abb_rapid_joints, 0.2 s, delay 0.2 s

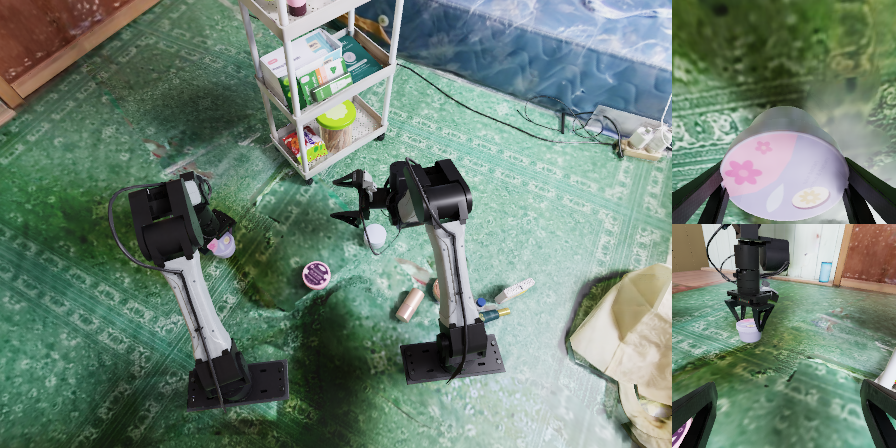R joints 5 147 67 61 -75 -21, 439 -29 180, 17 98 -9, 99 -16 6, 98. L joints 12 140 88 -40 2 -34, 403 314 74, -3 -4 -100, 73 -69 1, 76. Camera -114 14 1070, 47 -3 -88, -11 -99 -2
T_ROB_R: MoveAbsJ [4.8,146.7,66.6,61.2,-74.6,-21.3], vmax, fine, tool0;
T_ROB_R: g_MoveTo 97.8;
T_ROB_L: MoveAbsJ [12.4,139.8,87.6,-39.5,1.9,-34.0], vmax, fine, tool0;
T_ROB_L: g_MoveTo 76.0;

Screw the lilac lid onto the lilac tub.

T_ROB_R: MoveAbsJ [3.7,147.9,67.3,62.4,-73.7,-22.0], vmax, fine, tool0;
T_ROB_R: g_MoveTo 97.9;
T_ROB_L: MoveAbsJ [12.0,142.4,89.3,-37.8,0.2,-33.6], vmax, fine, tool0;
T_ROB_L: g_MoveTo 35.4;
